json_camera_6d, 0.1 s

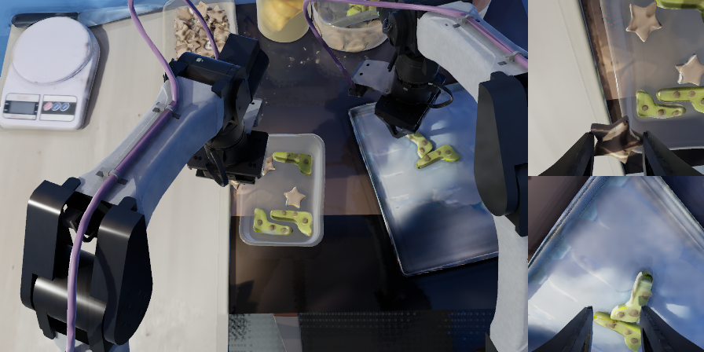R 221 -83 890, 8 45 89, 56 -76 33, 31. L -43 -1 827, 7 41 91, 98 13 -14, 31. Camera 860, -8 -40 -91
{"right": {"position": [0.221, -0.083, 0.890], "rotation": [-0.824, -0.471, 0.316, 0.561, -0.758, 0.332], "gripper": 0.031}, "left": {"position": [-0.043, -0.001, 0.827], "rotation": [0.178, -0.904, 0.389, 0.981, 0.134, -0.138], "gripper": 0.031}}

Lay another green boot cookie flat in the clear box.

{"right": {"position": [0.237, -0.097, 0.868], "rotation": [-0.798, -0.525, 0.296, 0.599, -0.748, 0.285], "gripper": 0.031}, "left": {"position": [-0.019, -0.001, 0.826], "rotation": [0.191, -0.899, 0.394, 0.979, 0.144, -0.146], "gripper": 0.028}}
